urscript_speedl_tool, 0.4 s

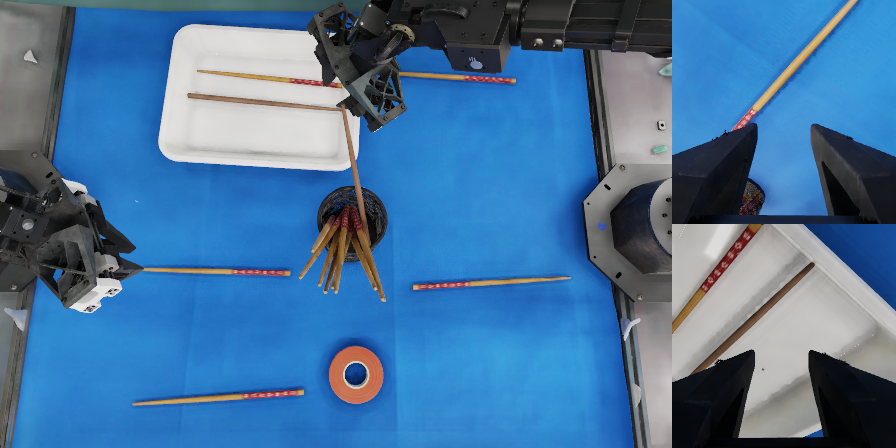R 9 564 309, -31 94 13, 55 29 -78, 28. L -247 554 75, 35 93 -11, -50 28 82, 28. Camera 665, 2 98 21, 100 -2 0

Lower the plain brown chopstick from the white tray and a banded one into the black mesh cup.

speedl(in_tool([0.010, -0.018, 0.046, -0.23, 0.21, 0.65]), a=5) # right
rq_move(143) # right
speedl(in_tool([0.033, 0.024, 0.040, -0.20, 0.24, 0.55]), a=5) # left
rq_move(141) # left
